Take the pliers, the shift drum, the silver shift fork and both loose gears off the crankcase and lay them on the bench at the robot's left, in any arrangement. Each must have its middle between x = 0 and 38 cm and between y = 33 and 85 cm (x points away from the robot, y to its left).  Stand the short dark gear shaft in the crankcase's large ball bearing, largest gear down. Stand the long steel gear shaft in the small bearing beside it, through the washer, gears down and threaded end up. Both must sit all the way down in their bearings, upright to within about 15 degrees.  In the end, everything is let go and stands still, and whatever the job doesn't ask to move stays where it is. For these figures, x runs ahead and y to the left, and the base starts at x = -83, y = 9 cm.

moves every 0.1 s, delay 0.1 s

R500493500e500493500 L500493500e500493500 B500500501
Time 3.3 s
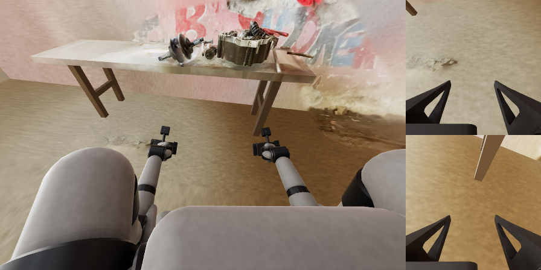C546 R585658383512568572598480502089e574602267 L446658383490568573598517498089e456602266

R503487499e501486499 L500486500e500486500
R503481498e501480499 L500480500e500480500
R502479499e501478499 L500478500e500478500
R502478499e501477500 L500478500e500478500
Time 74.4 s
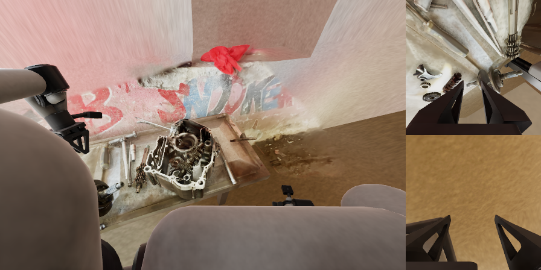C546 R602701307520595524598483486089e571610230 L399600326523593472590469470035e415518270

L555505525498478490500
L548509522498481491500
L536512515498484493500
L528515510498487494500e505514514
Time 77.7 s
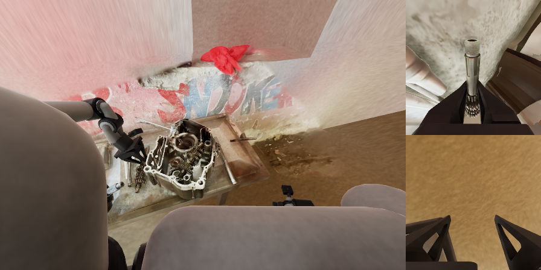C546 R602701307520595524598483486089e571610230 L440626331548586485588453510021e418531280

L501501498500501500480
L501500499500500500480
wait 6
L499497499504500501490
L498493499508500501490
L496486500514500501490
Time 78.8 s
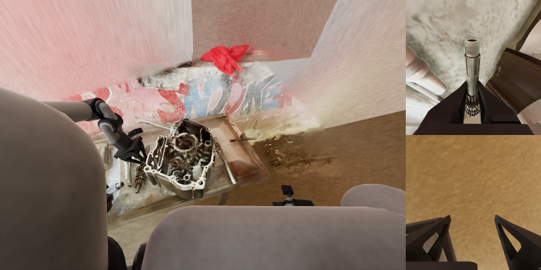C546 R602701307520595524598483486089e571610230 L440625331548587487588453508021e417529278

L492480502518500503490
L488473504523499504490
L487469505527499504490
L489467505529499504490
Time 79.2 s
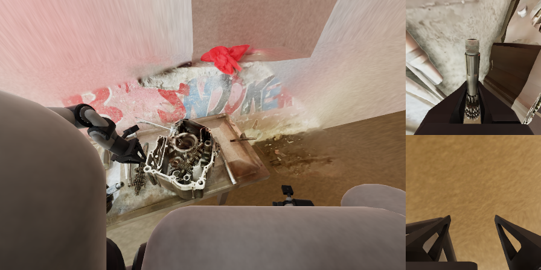C546 R602701307520595524598483486089e571610230 L440620329547588509588453495021e413521265

L491466504529500504490
L495467502529501504490
L498466501529502503490
L501463499529503502490
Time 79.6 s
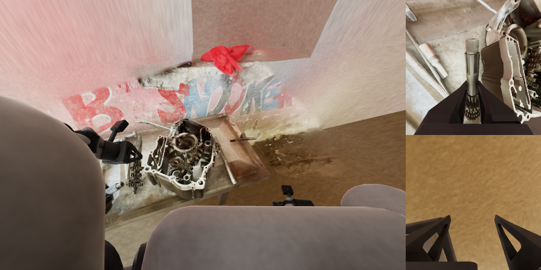C546 R602701307520595524598483486089e571610230 L439612328543580542590463478021e413512246

L504459497529504501490
L505452495529506500490
L505447493529508500490
L507441493529509500490
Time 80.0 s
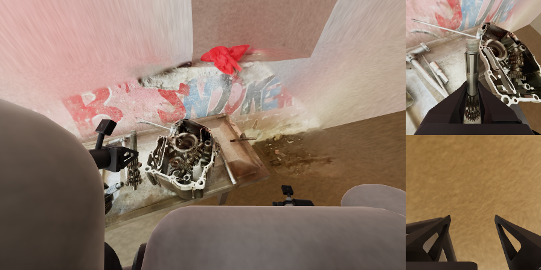C546 R602701307520595524598483486089e571610230 L440597323547557567588478458021e417507229

L509438492528510499490
L516432494525513498490
L519428495522514498490e519489470
L534439505518514498490e509493487
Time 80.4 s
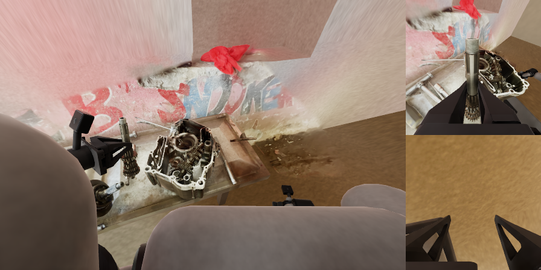C546 R602701307520595524598483486089e571610230 L445579319558536573581489442021e422505218

L545457512514514498490
L550481515509512498490
L549488520508510499490
L540493518505508499490
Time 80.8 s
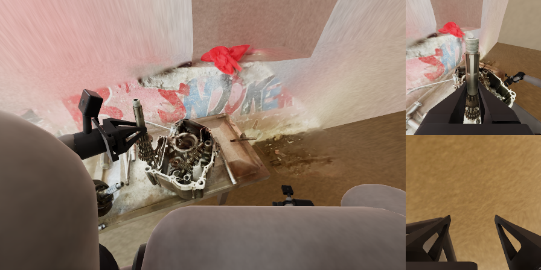C546 R602701307520595524598483486089e571610230 L460568323570524568570496429021e421504219

L534493515504507499490
L525490512505505500490
L518490509504504500490
L511489506504503500490
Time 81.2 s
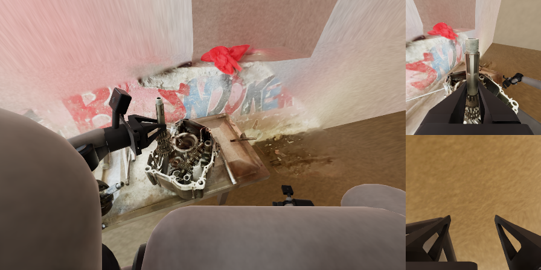C546 R602701307520595524598483486089e571610230 L471570327575523562565497424021e417507229

L506488505504501500490
L503488505504500500490
L503487504504501500490
L504487503504501499490
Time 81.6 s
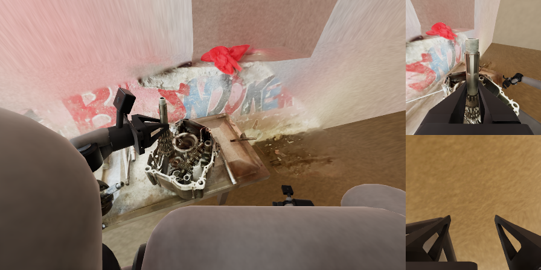C546 R602701307520595524598483486089e571610230 L472570327574523563565497424021e416507230

L504487503504501500490
L504490502
L502493502
L500495502
